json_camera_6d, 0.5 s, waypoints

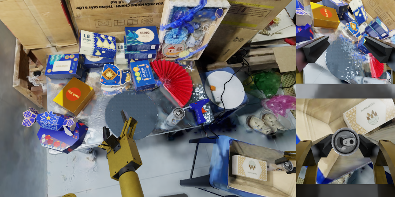R 644 325 890, -29 52 80, -75 -65 16, 50. L -121 79 675, -29 -51 81, 73 -66 -15, 78. Camera 850, 12 -37 -92
{"right": {"position": [0.644, 0.325, 0.890], "rotation": [-0.601, 0.552, -0.578, -0.746, -0.648, 0.157], "gripper": 0.050}, "left": {"position": [-0.121, 0.079, 0.675], "rotation": [-0.615, -0.550, -0.566, 0.733, -0.662, -0.153], "gripper": 0.078}}

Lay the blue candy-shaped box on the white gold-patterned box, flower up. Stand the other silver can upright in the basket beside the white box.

{"right": {"position": [0.644, 0.326, 0.893], "rotation": [-0.603, 0.549, -0.578, -0.743, -0.651, 0.157], "gripper": 0.070}, "left": {"position": [-0.121, 0.078, 0.675], "rotation": [-0.614, -0.550, -0.566, 0.734, -0.662, -0.153], "gripper": 0.080}}
